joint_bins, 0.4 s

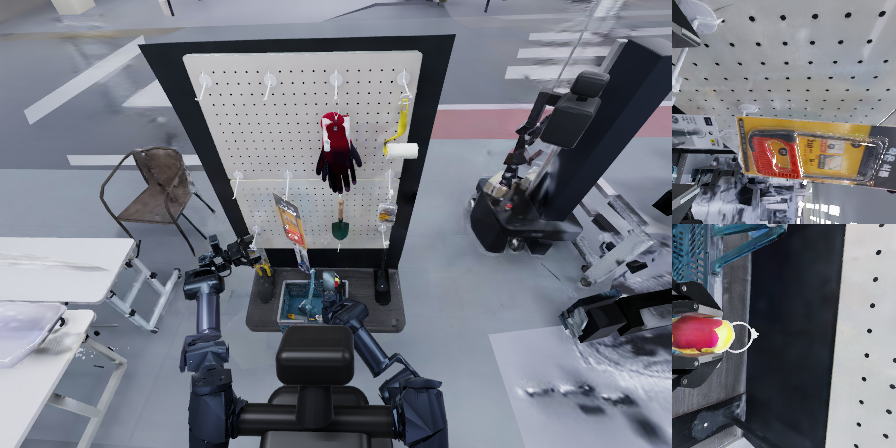R joints -21 -3 36 -96 -36 44 -54, 548 -18 204, 84 -9 -53, -4 -99 10, 32. L joints -39 25 5 -61 19 9 -80, 609 280 404, 44 -90 2, -90 -44 0, 107. Camera -107 -68 1318, 67 4 -74, 2 -100 -3

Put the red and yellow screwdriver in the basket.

101 134 144 187 88 113 106 0 128 128 128 128 128 128 128 255
